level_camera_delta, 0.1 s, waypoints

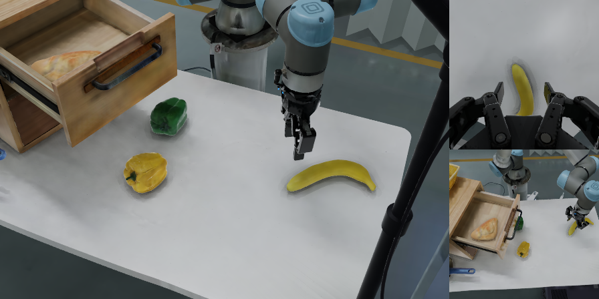R 145 803 764, 0 100 -1, -19 1 98, 64. Camera 929, 0 73 68, 100 0 0

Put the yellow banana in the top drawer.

R585565525501496500501
